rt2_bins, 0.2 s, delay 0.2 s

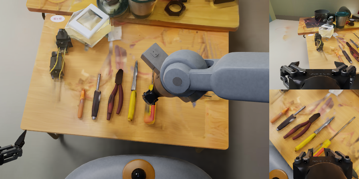R 406 -40 63, 15 19 -97, 68 -73 -4, 32. L 304 329 153, 79 -21 -57, -27 -96 -3, 102. Camera 98 10 979, 34 -1 -94, -2 -100 0

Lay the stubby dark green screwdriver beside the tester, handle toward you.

0 133 96 125 104 144 170 173 128 128 128 128 128 128 0
